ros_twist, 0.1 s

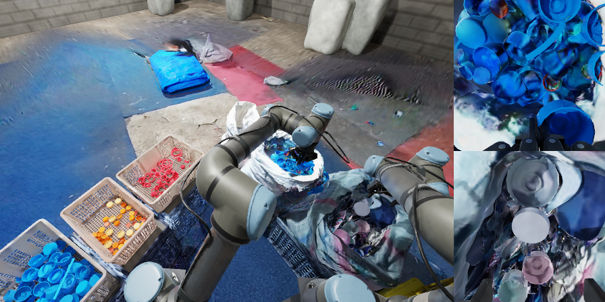R 378 -615 801, 0 0 -100, -43 -90 0, 87. L 531 -266 856, 0 0 -100, -27 -96 0, 4. Camera -91 61 1606, 67 3 -74, 5 -100 1

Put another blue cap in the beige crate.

right_twist: {linear: {x: 0.000, y: 0.000, z: 0.000}, angular: {x: 0.00, y: 0.00, z: 0.00}}
right_gripper: {position: 0.088}
left_twist: {linear: {x: -0.068, y: 0.287, z: -0.004}, angular: {x: 0.00, y: 0.00, z: 0.30}}
left_gripper: {position: 0.000}
